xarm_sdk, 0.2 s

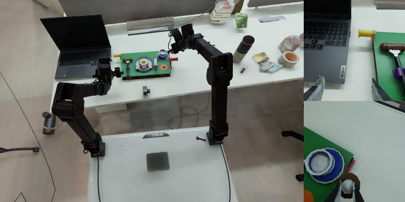R 563 -171 106, 57 31 -76, 46 -89 -2, 16. L 456 238 86, 87 3 -50, 4 -100 0, 65. Camera -198 31 886, 46 -3 -89, -10 -100 -2
right.set_servo_cartesian([563.3, -170.6, 106.1, -178.6, -40.3, 26.7])
right.set_gripper_position(153)
left.set_servo_cartesian([455.6, 237.9, 86.2, -179.8, -60.2, 2.0])
left.set_gripper_position(625)

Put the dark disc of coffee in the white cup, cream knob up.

right.set_servo_cartesian([566.0, -161.3, 115.7, -179.2, -40.8, 26.5])
right.set_gripper_position(0)
left.set_servo_cartesian([448.0, 274.7, 93.3, -182.2, -61.6, 11.2])
left.set_gripper_position(633)
